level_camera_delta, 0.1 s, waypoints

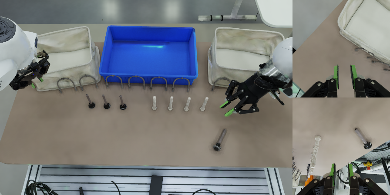R 272 740 368, -57 78 -25, 40 0 -92, 28. L -402 663 447, -25 93 26, 72 0 69, 27. Camera 853, -2 87 49, 100 2 0

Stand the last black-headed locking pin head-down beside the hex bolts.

R505512478499481499501 L500500500499500500499
